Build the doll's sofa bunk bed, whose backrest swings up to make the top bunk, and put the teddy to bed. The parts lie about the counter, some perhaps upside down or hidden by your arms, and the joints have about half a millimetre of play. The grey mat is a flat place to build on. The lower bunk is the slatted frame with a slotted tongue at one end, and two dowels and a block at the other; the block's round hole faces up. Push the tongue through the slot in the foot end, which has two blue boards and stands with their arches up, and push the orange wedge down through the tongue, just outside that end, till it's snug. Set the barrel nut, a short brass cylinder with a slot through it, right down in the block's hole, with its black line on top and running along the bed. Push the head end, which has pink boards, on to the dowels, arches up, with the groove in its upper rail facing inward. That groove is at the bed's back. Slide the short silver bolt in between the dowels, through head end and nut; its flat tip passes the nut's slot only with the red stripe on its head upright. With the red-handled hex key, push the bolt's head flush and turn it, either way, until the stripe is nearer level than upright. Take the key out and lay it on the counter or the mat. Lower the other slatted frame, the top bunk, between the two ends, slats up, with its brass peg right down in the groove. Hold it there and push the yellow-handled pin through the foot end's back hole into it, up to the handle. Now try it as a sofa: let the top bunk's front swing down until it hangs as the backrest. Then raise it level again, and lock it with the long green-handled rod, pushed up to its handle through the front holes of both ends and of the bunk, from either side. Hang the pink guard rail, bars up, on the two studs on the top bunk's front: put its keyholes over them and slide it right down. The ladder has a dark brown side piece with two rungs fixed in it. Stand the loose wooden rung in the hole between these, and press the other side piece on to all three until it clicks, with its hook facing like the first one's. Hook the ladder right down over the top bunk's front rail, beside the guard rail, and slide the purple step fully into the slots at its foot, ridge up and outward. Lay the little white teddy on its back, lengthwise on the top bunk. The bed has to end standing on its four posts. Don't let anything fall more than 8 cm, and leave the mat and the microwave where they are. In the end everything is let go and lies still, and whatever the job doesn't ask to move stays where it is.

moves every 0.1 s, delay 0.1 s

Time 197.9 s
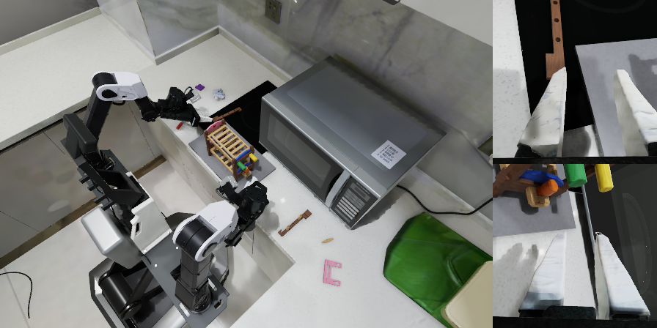C558 R507715362517542589573434517026 L460733452578550538549489414038

R537511465497532519500 L492519512511491506500
R538512465499533518500 L494512506506495504500
R537512465500533517500 L495508500
R537513464501533517500 L495504499
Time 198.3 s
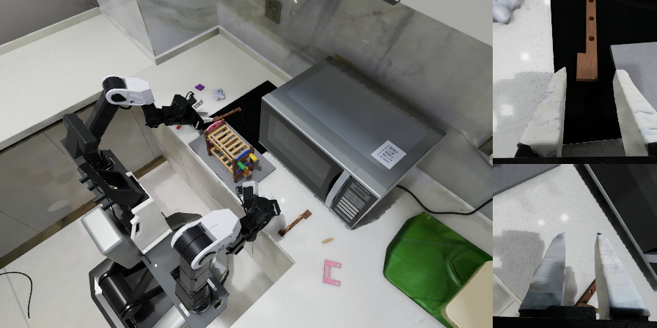C558 R520719351539550577587453486026 L459737455573549548556499417038

R537514464501534516500 L495504500
R538514464502535514500 L495504500
R538514465503535513500 L495504500
R538515464504535512500 L496503500
